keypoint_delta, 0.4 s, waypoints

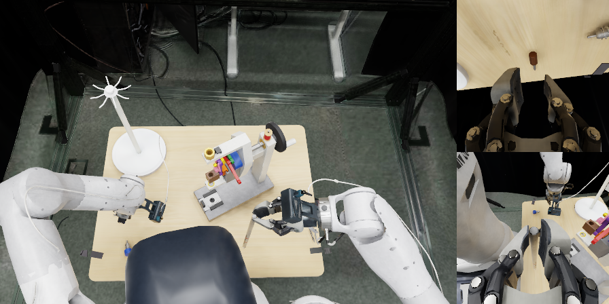R 85 833 239, -97 24 2, 4 5 100, 12. L -325 1187 352, -25 97 6, -21 1 -98, 27. Camera 1255, 2 90 44, 100 -2 0

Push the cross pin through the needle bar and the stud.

R500500501500501509499500486 L498506503500500492500500501
